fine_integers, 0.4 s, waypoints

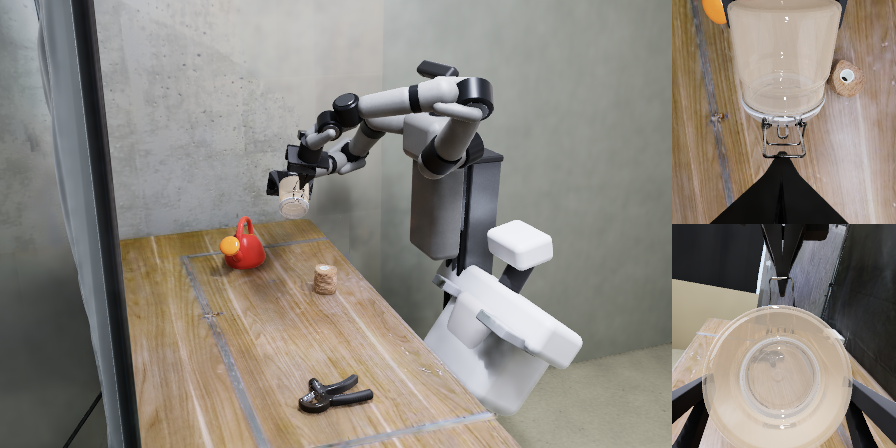R 418 -5 295, 17 98 6, 97 -18 19, 79. L 430 102 343, 9 -41 -90, -96 19 -19, 0. Camera 942 1686 845, -34 -88 -34, -93 36 0
41835,-536,29491,-12066,-12241,-15073,7874,42974,10209,34264,17995,-22677,5832,0

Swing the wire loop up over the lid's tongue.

41768,-476,29579,-11951,-12171,-15083,3860,43137,10568,33713,16650,-21386,7286,1500
